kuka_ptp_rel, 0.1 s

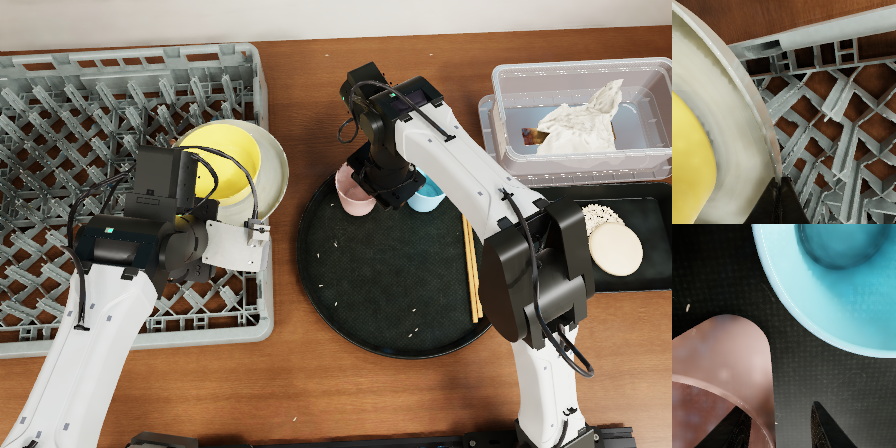R joints 26 127 109 -72 -2 75, 387 -55 85, 1 4 -100, -76 -65 -3, 29. L joints -11 77 64 -53 0 90, 304 192 170, 40 -8 -91, -90 18 -40, 2. Camera 28 28 885, 37 -1 -93, -5 -100 0

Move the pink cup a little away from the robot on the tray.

R: PTP_REL {A1 -0.16, A2 -0.78, A3 2.23, A4 -2.69, A5 0.18, A6 -0.15}
R: GRIP(29.5)
L: PTP_REL {A1 -3.10, A2 -0.67, A3 -0.54, A4 -0.24, A5 -1.25, A6 -2.70}
L: GRIP(0.0)
